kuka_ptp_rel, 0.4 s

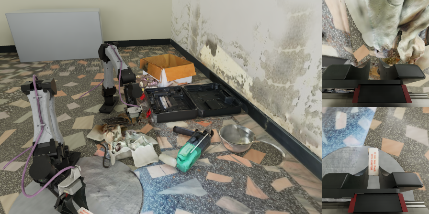R joints -63 76 24 17 -36 -24, 221 -548 82, 82 -32 -47, -36 -93 2, 27. L joints -50 103 73 -40 1 14, 246 28 77, 21 -28 -94, -89 -45 -6, 27. Camera 523 -958 729, -12 87 -48, 99 13 0

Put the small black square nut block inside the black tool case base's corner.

R: PTP_REL {A1 -1.03, A2 3.10, A3 1.06, A4 0.81, A5 -0.37, A6 -0.21}
R: GRIP(0.0)
L: PTP_REL {A1 -0.06, A2 0.31, A3 -0.23, A4 0.31, A5 0.46, A6 1.63}
L: GRIP(26.2)
